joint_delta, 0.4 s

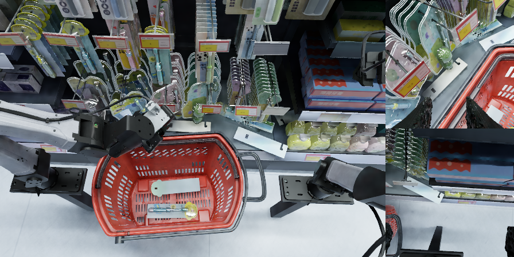R joints -22 62 93 -93 -10 -21, 188 -441 736, 48 0 -88, 2 -100 2, 94. L joints -81 82 40 -3 -34 -15, 148 62 534, 63 -50 -59, -71 -68 -18, 32. Camera -206 -25 1222, 45 0 -90, 3 -100 2

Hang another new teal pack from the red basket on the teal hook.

L425609563406572450501
